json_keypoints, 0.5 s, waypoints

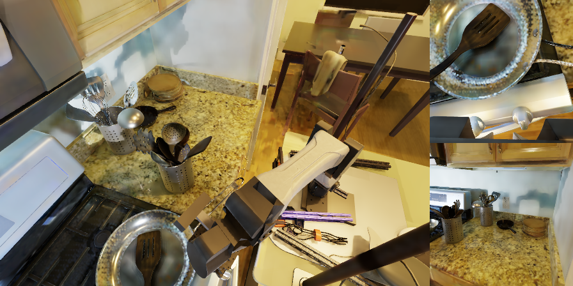R 275 385 137, 40 9 -91, -26 -94 -21, 26. Camera 242 491 704, 22 -63 -75, -94 -33 0
{"arm": {"points": [226.9, 374.1, 246.5, 281.0, 406.7, 142.0, 268.8, 363.3, 132.3]}}

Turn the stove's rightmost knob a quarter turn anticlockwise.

{"arm": {"points": [181.3, 367.2, 185.8, 232.1, 395.7, 77.0, 231.0, 338.1, 76.6]}}
